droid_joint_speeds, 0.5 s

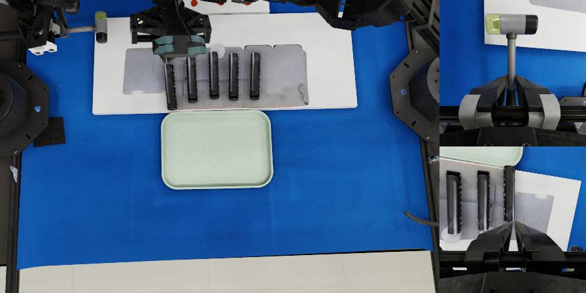R joints -17 47 -39 25 77 -119, 84 107 78, -37 19 -91, -8 97 24, 2. L joints 59 -23 60 -17 46 67, 155 325 71, 1 -25 -97, -100 -7 0, 9. Camera -268 10 925, 19 -1 -98, -4 -100 0

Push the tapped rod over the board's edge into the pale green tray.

[0.00, 0.00, 0.00, 0.00, 0.00, 0.00, 0.97, -0.01, -0.01, -0.01, -0.02, -0.01, 0.03, 1.00]
